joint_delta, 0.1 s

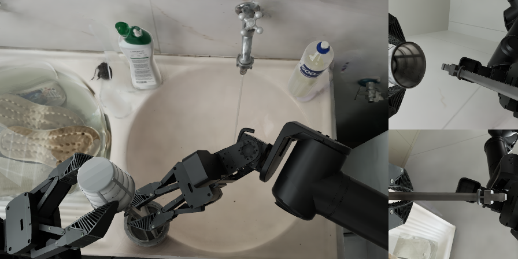R joints -39 -39 65 -114 -31 17 56, 231 104 214, -43 82 -37, 89 45 -5, 13. L joints 44 20 19 -147 -120 -13 52, 269 103 439, 44 -80 41, 89 31 -34, 58. Camera 208 -8 997, 23 1 -97, 4 -100 0

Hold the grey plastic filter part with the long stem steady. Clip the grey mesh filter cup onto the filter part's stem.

R500500500500500500500487 L501505471517410580548460
